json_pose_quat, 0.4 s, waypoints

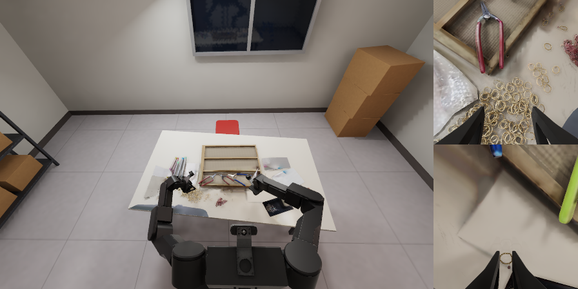R 488 -154 49, -1 4 -100, 59 -80 -3, 12. L 516 282 97, 26 -55 -79, -83 -55 11, 49. Camera -122 73 1216, 68 3 -74, 1 -100 -3
{"right": {"position": [0.488, -0.154, 0.049], "rotation": [0.019, -0.950, -0.313, -0.004], "gripper": 0.012}, "left": {"position": [0.516, 0.282, 0.097], "rotation": [0.196, 0.843, -0.430, 0.256], "gripper": 0.049}}

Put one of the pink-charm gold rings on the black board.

{"right": {"position": [0.452, -0.273, 0.059], "rotation": [0.009, -0.857, -0.515, -0.008], "gripper": 0.007}, "left": {"rotation": [0.196, 0.843, -0.431, 0.256], "gripper": 0.050}}
